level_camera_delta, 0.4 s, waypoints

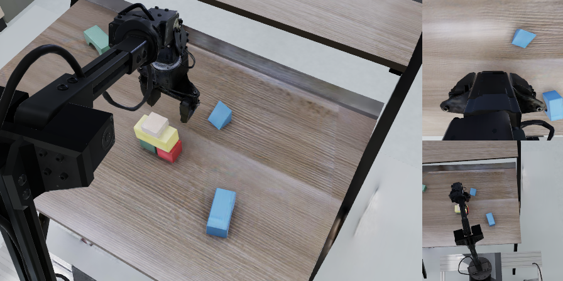R -62 517 392, -1 100 -1, 87 0 -50, 55. Camera 592, 0 85 53, 100 0 0

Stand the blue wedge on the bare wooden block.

R536497510501513500501
